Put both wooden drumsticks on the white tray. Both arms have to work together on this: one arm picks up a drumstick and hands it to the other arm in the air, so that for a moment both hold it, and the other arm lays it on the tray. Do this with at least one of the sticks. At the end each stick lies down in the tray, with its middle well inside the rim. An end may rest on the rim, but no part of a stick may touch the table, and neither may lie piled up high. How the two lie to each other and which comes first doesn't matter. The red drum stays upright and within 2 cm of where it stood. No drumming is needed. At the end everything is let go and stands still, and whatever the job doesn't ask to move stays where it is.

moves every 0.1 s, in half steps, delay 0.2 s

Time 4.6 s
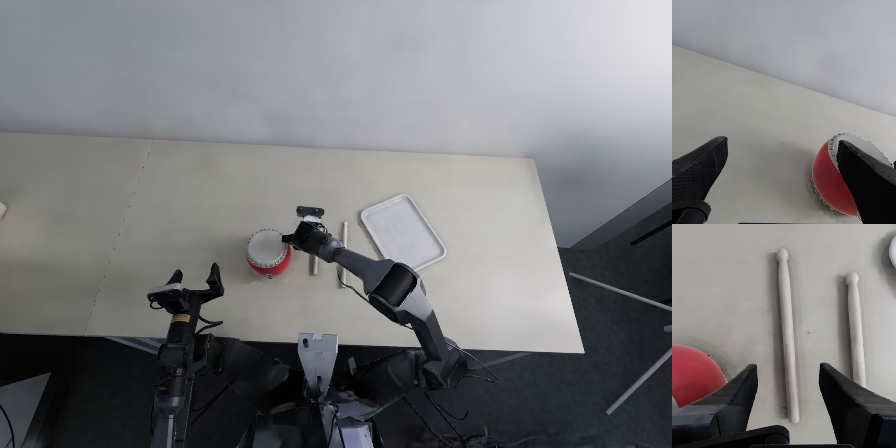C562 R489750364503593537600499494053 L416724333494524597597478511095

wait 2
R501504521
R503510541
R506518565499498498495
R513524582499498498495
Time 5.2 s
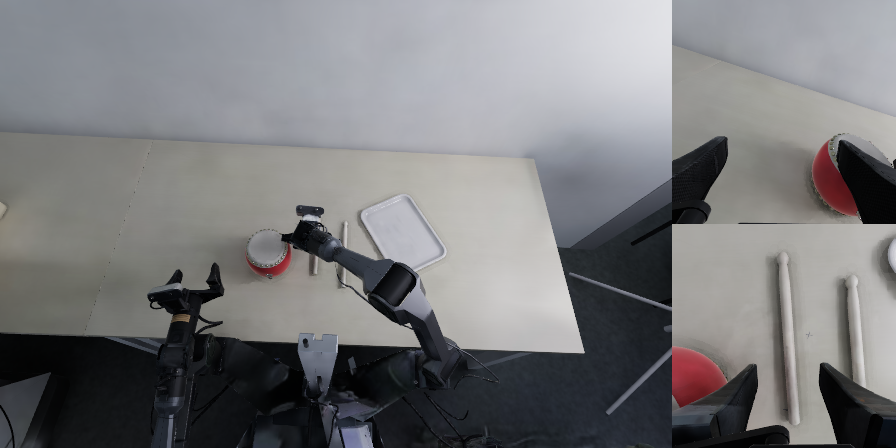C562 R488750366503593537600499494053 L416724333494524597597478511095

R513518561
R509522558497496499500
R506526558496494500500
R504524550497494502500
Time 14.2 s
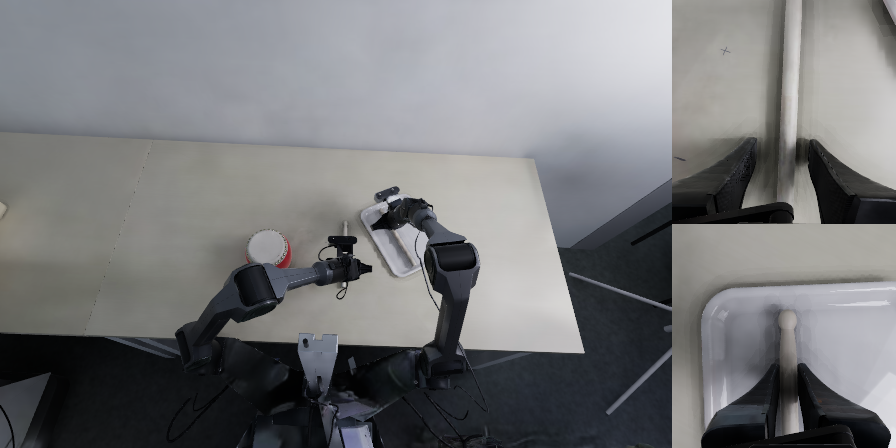C562 R548766391484593532589501545014 L511767351499592538600502497044

L501504497
L499504498
hold
hold
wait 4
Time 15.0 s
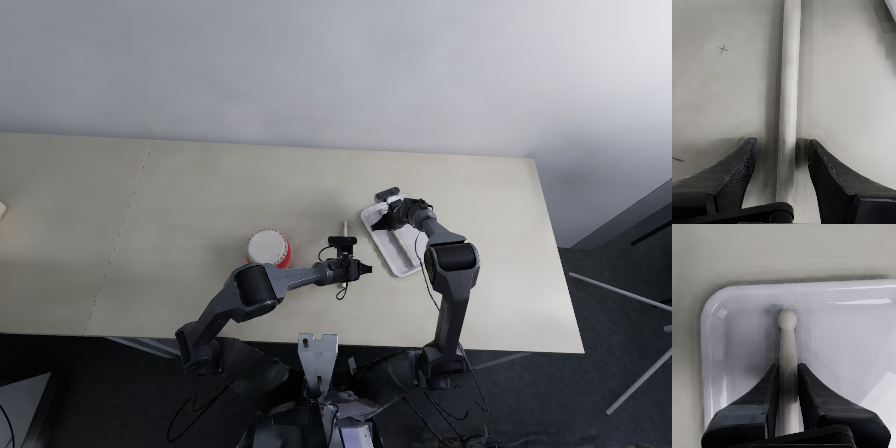C562 R548766391484594531589501545014 L511768351500592538600502497044

hold
hold
R500500500500500500518 L500500500500502500460
R500500500500500500518 L500498500500502500460
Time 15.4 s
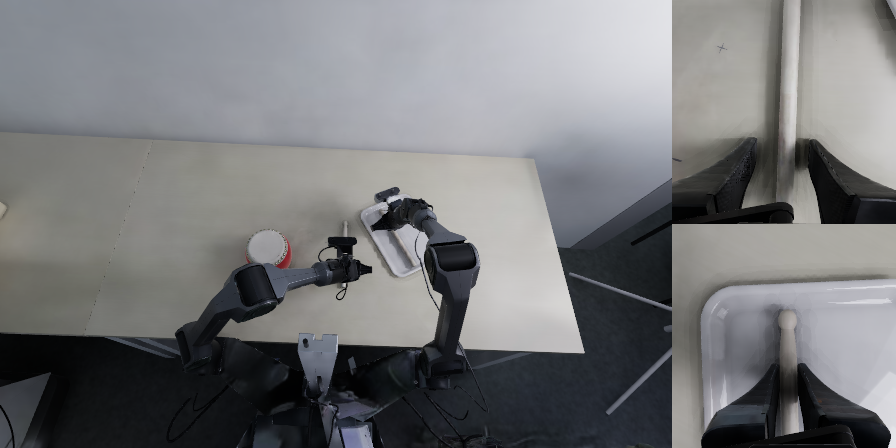C562 R548766391484594531589501545014 L511768351500592538600501497044

R500500500500500500515 L500498500500502500470
L501498502500500500487
L501498502500500500487
L501498502500500500487
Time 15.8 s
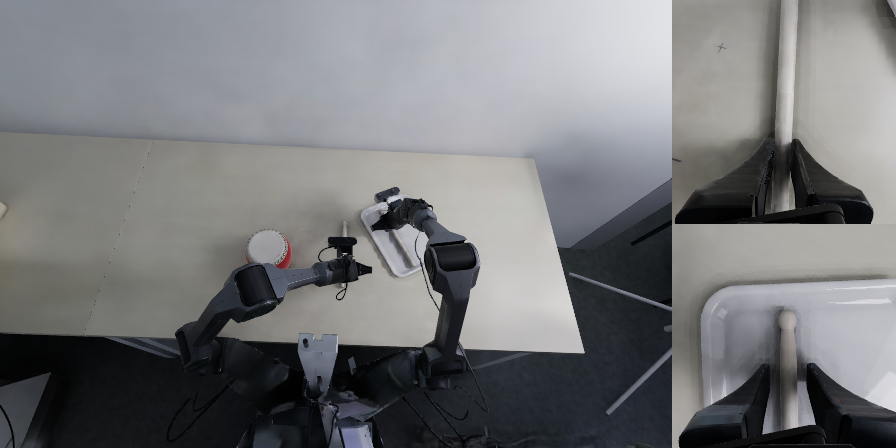C562 R548766391484594531589501545031 L511768351500592538600501496013

hold
R500480500 L501472502
R499458498 L499448503
R496426491504492500500 L496408505504522502490
R496396486506486498500 L493378507506540506490
R495384477512474497500 L488376510510558508490
R492384469514464496500 L482392512510564512490
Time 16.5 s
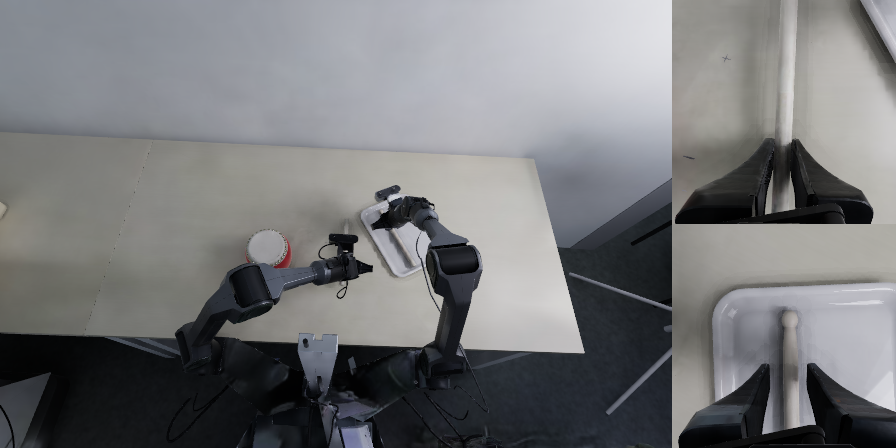C562 R548758390482593532589501546031 L512758351503592540599503486013

R489390457516454495509 L478412514510566512490
R484398446514450496509 L474428512511566514490
R481406438514448496510 L474438512510566512490
R481412438514446496506 L478442514511568510490
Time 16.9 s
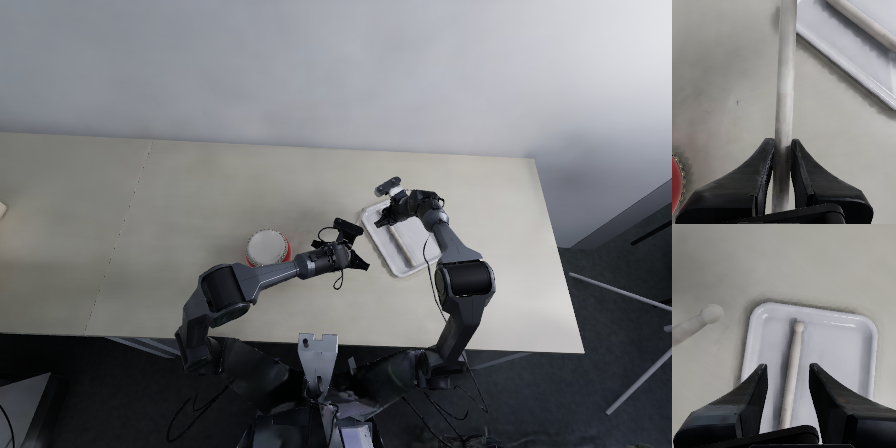C562 R545739385477590536576493565039 L509743353512590542587511451013

R482420435516446495508 L481444515513570509490
R481426434517446496505 L483448514512570507490
R478436433517446496500 L483452514512570507490
R477442434517446496500 L484454515512568507490
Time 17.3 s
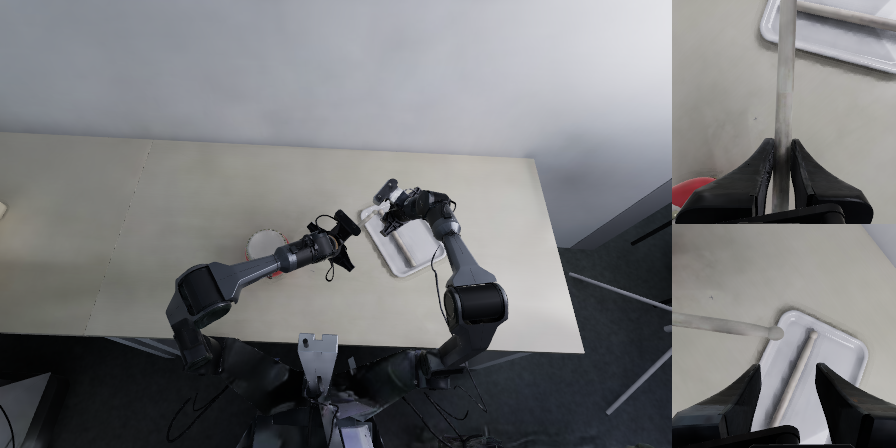C562 R542726376468587537553485583048 L504735356522589541561520423013

R473450432517446496500 L480458517512568507490
R470458431517446496500 L479462519513570506490
R468472435514450496500 L478468517512564504490
R466482441512454497500 L479472516512556504490
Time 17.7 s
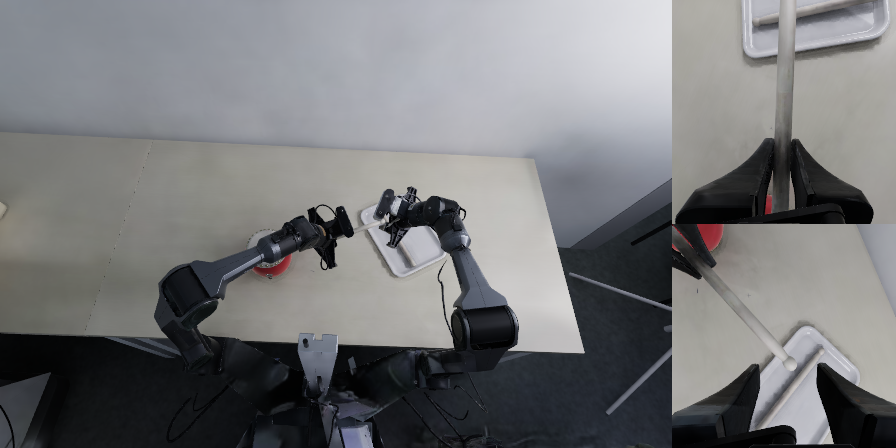C562 R538717367459584535527474593048 L500730359531589535526527407013

R469496451509464499500 L484478513508542502490
R470504460506472498500 L486482511506534501490
R480504473504482500500 L492484505502520499490
R487500484503490501500 L497484499501510497490
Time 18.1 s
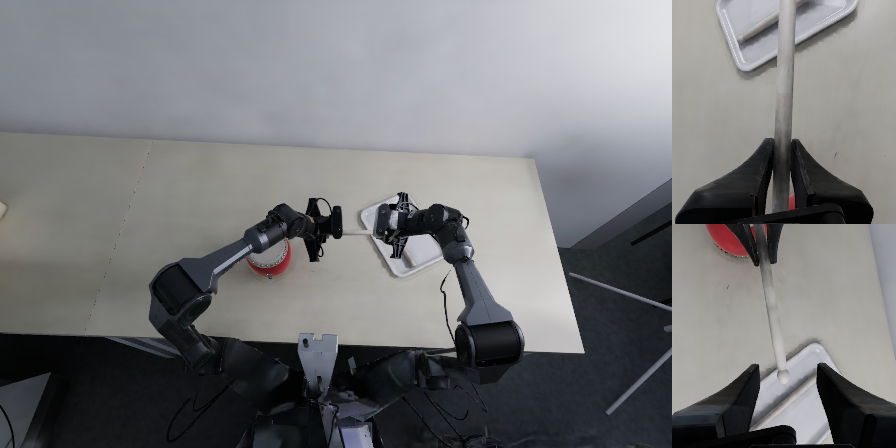C562 R534716360453583531507468595048 L496729362537588530498532405013

R496494493 L502484499
R496494498 L503484498
R496494498 L503484498
R498494497 L503484498
